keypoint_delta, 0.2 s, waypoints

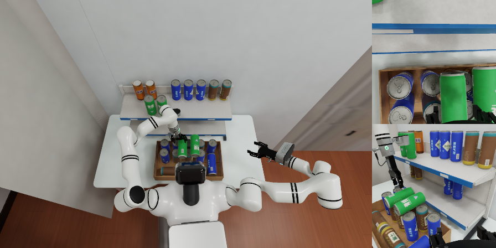R 372 992 439, -64 50 58, 67 0 74, 62. L -39 1082 523, 15 99 2, 99 -15 -2, 61. Camera 1319, 0 86 51, 100 0 0

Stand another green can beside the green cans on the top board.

R500500500500500500500500500 L509502498501501494492500492
